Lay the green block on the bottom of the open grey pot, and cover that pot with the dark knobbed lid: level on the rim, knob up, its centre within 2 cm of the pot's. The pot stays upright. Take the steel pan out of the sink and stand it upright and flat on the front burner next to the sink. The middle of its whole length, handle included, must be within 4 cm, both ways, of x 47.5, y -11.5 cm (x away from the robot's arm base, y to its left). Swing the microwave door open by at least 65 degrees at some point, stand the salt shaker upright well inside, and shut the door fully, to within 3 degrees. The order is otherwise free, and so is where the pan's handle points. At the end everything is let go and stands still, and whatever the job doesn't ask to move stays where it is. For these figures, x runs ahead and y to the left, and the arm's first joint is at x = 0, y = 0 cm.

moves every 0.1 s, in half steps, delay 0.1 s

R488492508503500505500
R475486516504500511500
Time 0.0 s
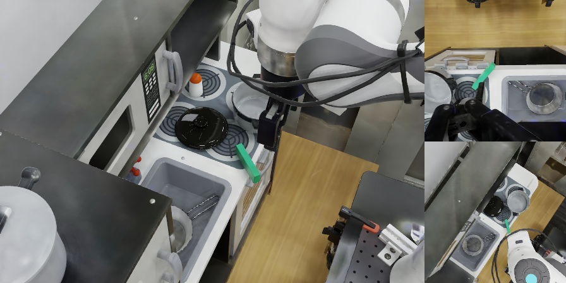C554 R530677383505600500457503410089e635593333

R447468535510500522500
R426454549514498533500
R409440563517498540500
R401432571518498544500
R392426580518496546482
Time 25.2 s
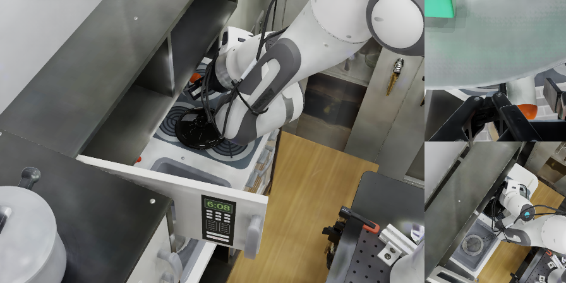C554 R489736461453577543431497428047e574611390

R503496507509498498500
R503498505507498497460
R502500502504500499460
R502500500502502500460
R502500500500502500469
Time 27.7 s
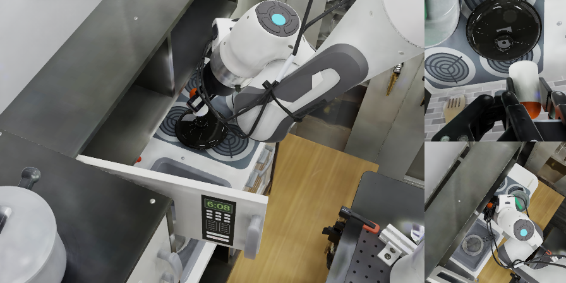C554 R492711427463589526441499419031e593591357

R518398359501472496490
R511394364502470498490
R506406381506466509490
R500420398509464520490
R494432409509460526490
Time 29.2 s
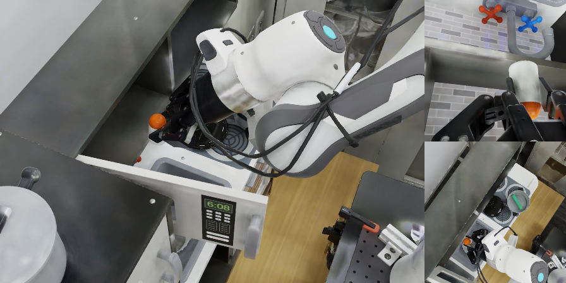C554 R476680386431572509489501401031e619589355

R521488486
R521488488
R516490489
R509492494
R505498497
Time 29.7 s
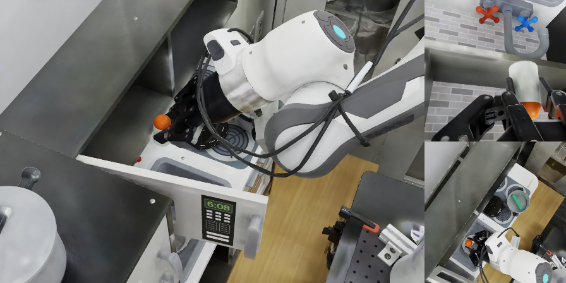C554 R479678384430571507490500400031e622590355

hold
R497504504
R495504505
R495502505
R495502507
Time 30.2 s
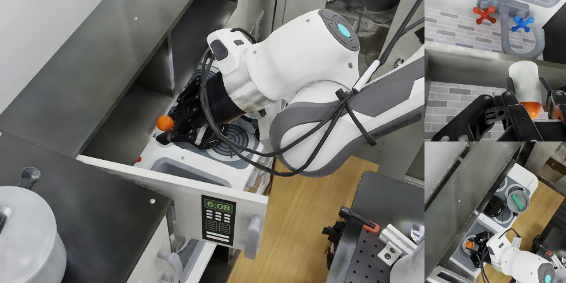C554 R480678383430571506491499400031e624590356

R495502507
R495502507
R495502505
R495502505
R493502505
R493502503
R493502503
R493502503
R495502503
R496502501
hold
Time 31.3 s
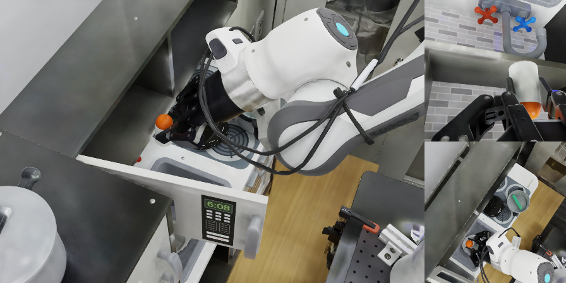C554 R479678384430571506491500400031e623590355

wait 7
R493502505
R484502507
R469506515
R456510518
R445514522
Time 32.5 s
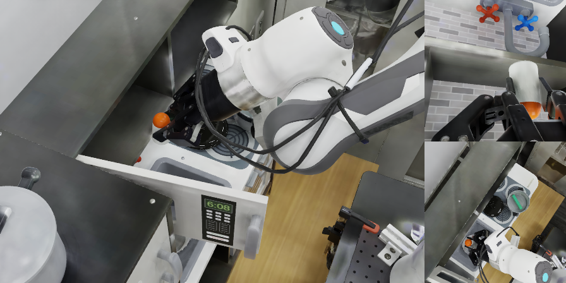C554 R478678385430571507491500400031e621590356

R440516526
R440514526
R441512524
R447510523
R451510522
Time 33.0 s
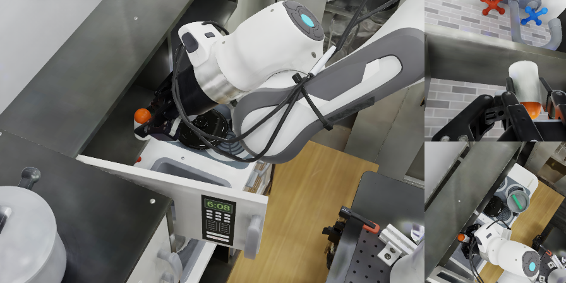C554 R469680389431572506492500400031e612589360

R458508519
R465508516
R469508515
R471508513
R473508513
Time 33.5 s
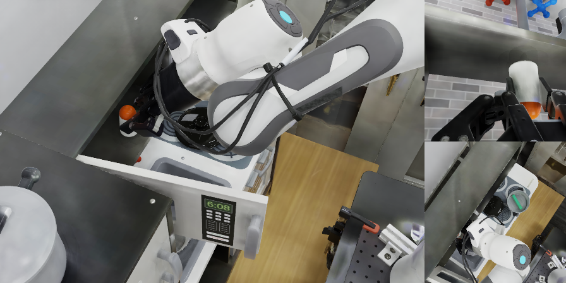C554 R462681392431572505492500400031e604590362

R473508513
R473510513
R475512514
R477512512
R482512511
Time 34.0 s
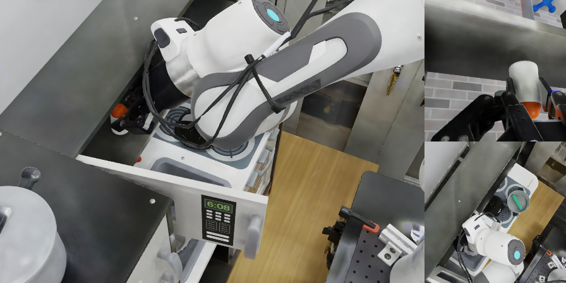C554 R458683393430572505492499400031e599590363

R488512508
R493514507
R497514506
R499516506
R499512504
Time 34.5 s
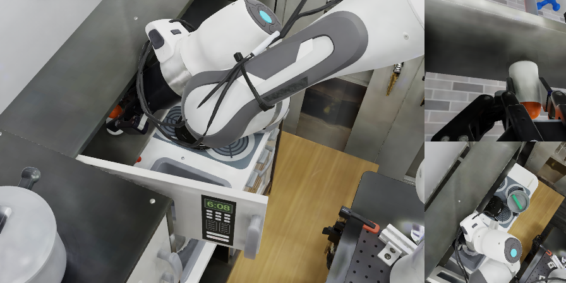C554 R456684394430572505492500400031e597591364

R499510504
R500508502502504502522
R502506502502504502522
R502506502500504502522
R504508501500504500514
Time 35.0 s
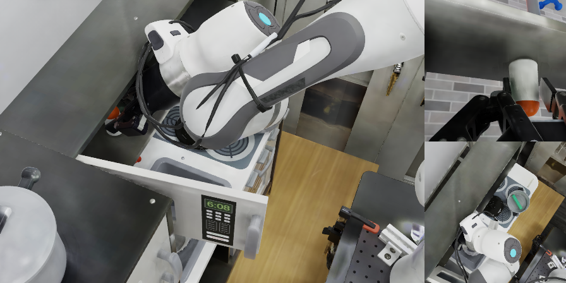C554 R456684394430571506492500400044e596591364

R504508501
R502508500
R506504501
R508500499
R513494498
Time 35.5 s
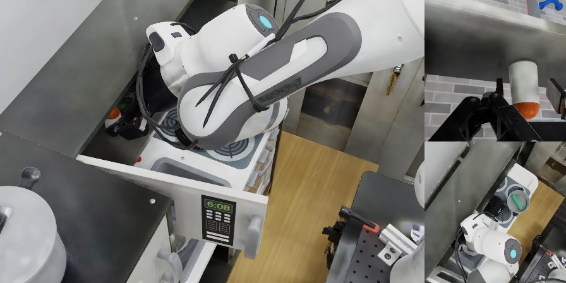C554 R456684394430571507490500400053e596591363

R517490495
R524490492
R530490491
R532488490
R533486488
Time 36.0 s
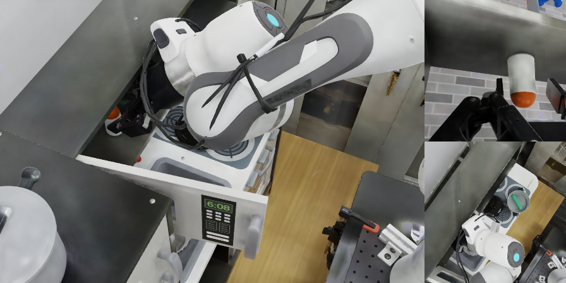C554 R458681394429570508490502401053e598590361

R535482484
R536478482
R538472481
R539466477494496501500
R545458474494498501500
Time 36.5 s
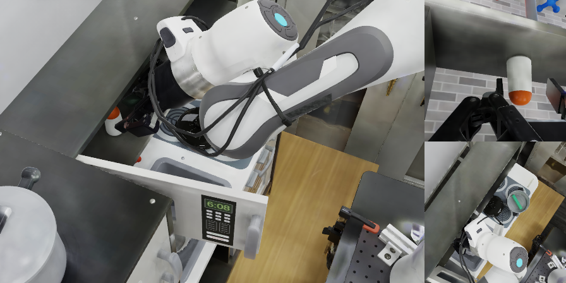C554 R462680393431572510488503401053e602589357

R551450469493502503500
R566436463493506503500
R576428461494510501500
R587422459496512501500
R593418460498514500500
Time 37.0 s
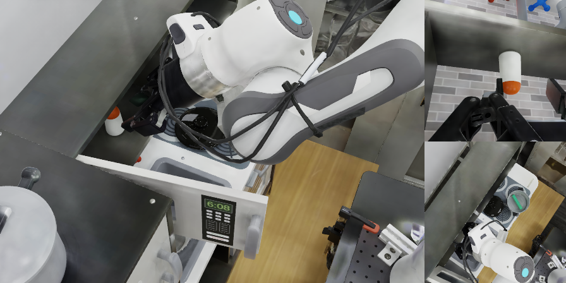C554 R466674390432572512484501401053e610588353

R588428465500512500500
R580440472502510498500
R564460483502508498500
R550476491504506499500
R539486497504504499500
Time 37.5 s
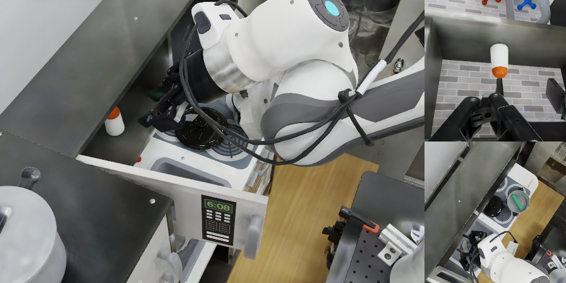C554 R475664384432572514478498402053e623589346

R533490500
R529488499
R529486499
R527486499
R521486496
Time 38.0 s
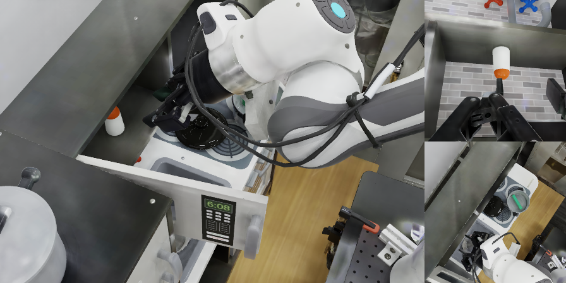C554 R477664384433572516476499403053e626590344

R515490497
R507494497
hold
R494502501
R492504501
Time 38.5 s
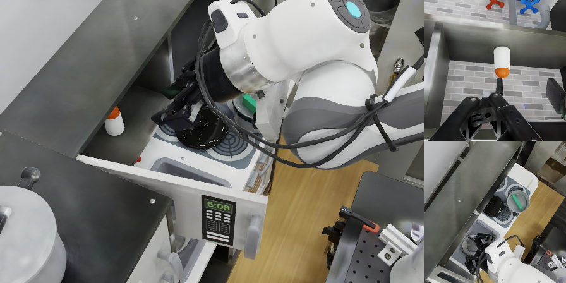C554 R480662384432572517476500403053e630591343

R491504502
R491504502
R491504502
R491504502
R491504502
R491504502
R491502502
R491500502
R493498503
R494494501
